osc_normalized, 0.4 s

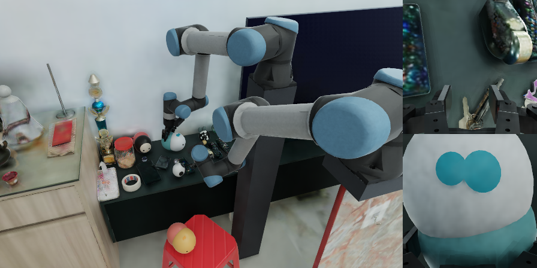R 364 -715 201, 9 6 -99, 63 77 10, 85. L 236 -432 207, -22 -57 -79, -95 -4 30, 38. Camera 562 623 1212, -24 -77 -59, -96 29 0

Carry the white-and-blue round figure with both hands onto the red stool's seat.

[-0.094, 0.057, 0.001, 0.007, 0.015, -0.139, -0.99, 0.000, 0.000, 0.000, 0.000, 0.000, 0.000, 0.11]
